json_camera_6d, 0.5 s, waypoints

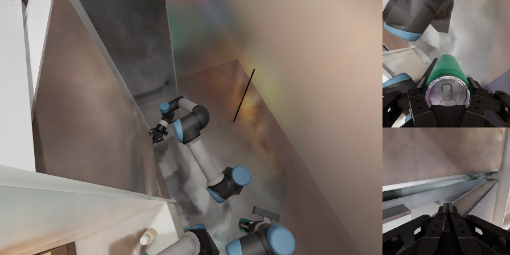R -290 118 1337, -44 80 -41, 90 40 -17, 1. L 256 432 789, 0 38 93, 95 28 -11, 59. Camera 1546, 0 -38 -92
{"right": {"position": [-0.290, 0.118, 1.337], "rotation": [-0.026, 0.446, 0.894, 0.899, 0.401, -0.174], "gripper": 0.001}, "left": {"position": [0.256, 0.432, 0.789], "rotation": [0.306, -0.881, 0.361, 0.952, 0.284, -0.113], "gripper": 0.059}}

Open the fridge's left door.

{"right": {"position": [-0.260, 0.112, 1.339], "rotation": [-0.026, 0.446, 0.894, 0.899, 0.402, -0.174], "gripper": 0.000}, "left": {"position": [0.257, 0.432, 0.789], "rotation": [0.307, -0.881, 0.360, 0.952, 0.285, -0.114], "gripper": 0.019}}
